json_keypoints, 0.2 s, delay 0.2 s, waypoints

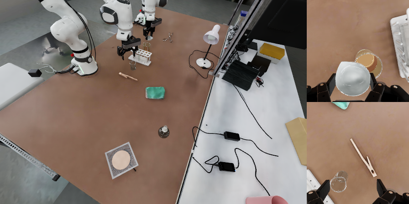R 340 -412 170, 0 0 -100, -52 -86 0, 89. L 311 -21 145, 0 0 -100, -24 -97 0, 67. Camera 828 -1091 760, -20 55 -81, 90 44 7
{"right": {"points": [339.8, -412.6, 289.9, 367.8, -365.6, 170.0, 311.4, -458.9, 169.9]}, "left": {"points": [310.8, -21.4, 264.8, 300.4, -63.9, 144.8, 321.0, 21.1, 144.8]}}

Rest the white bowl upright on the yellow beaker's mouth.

{"right": {"points": [340.1, -413.0, 290.3, 367.8, -366.4, 170.2, 312.0, -459.5, 170.3]}, "left": {"points": [288.1, -37.4, 264.5, 283.5, -60.5, 144.5, 294.1, -14.6, 144.5]}}
